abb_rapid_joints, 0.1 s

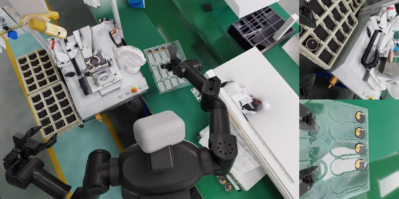R joints -70 -15 91 -37 -93 28 -13, 692 -161 23, 58 9 -81, 17 -99 1, 69. L joints 21 23 67 -109 -4 28 -95, 268 556 215, 71 -40 -58, -49 -87 0, 92. Camera -22 29 1366, 33 -2 -95, -11 -99 -2
T_ROB_R: MoveAbsJ [-70.1,-15.2,90.8,-36.6,-93.4,28.2,-13.4], vmax, fine, tool0;
T_ROB_R: g_MoveTo 69.4;
T_ROB_L: MoveAbsJ [20.6,22.7,66.6,-109.2,-4.5,28.4,-94.6], vmax, fine, tool0;
T_ROB_L: g_MoveTo 92.4;

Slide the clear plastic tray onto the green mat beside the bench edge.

T_ROB_R: MoveAbsJ [-69.9,-15.0,91.0,-36.3,-93.5,27.8,-13.4], vmax, fine, tool0;
T_ROB_R: g_MoveTo 69.7;
